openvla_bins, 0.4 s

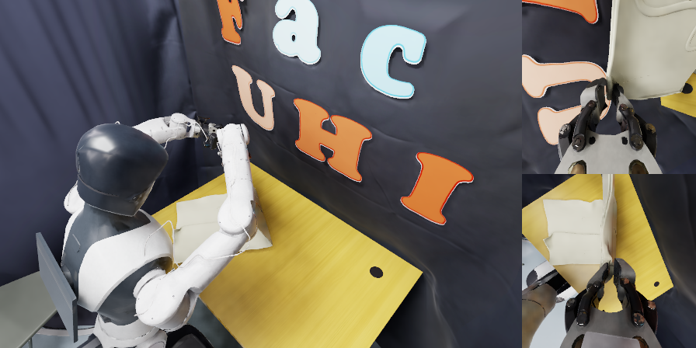R -83 -43 1309, 5 33 94, 96 -28 5, 9. L -140 -181 1487, 95 14 28, -29 78 56, 9. Camera 1264, -1 -77 -64

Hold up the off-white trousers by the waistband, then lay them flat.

128 128 128 128 128 128 0 128 128 129 128 127 128 101
